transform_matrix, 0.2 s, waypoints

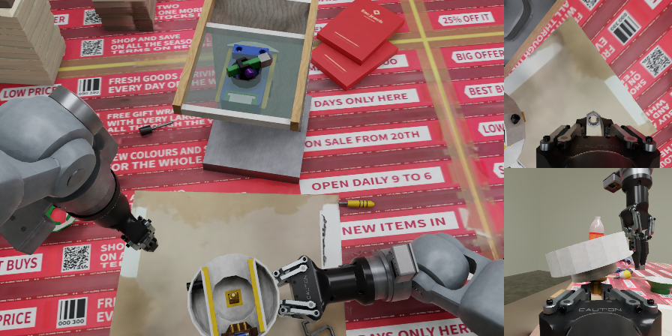R 364 19 81, -5 100 2, 100 5 6, 15. L 455 139 106, 6 -20 -98, 73 68 -9, 21. Camera 126 24 840, 51 -6 -86, -11 -99 0
right matrix: -0.062 0.997 -0.054 0.364 -0.022 0.053 0.998 0.019 0.998 0.063 0.019 0.081; gripper: 0.015
left matrix: -0.681 0.729 0.061 0.455 0.708 0.678 -0.196 0.139 -0.185 -0.090 -0.979 0.106; gripper: 0.021

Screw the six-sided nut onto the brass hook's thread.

right matrix: -0.047 0.996 0.073 0.362 -0.006 -0.073 0.997 0.037 0.999 0.047 0.010 0.079; gripper: 0.000
left matrix: -0.940 0.326 0.101 0.439 0.296 0.927 -0.230 0.139 -0.169 -0.187 -0.968 0.137; gripper: 0.005
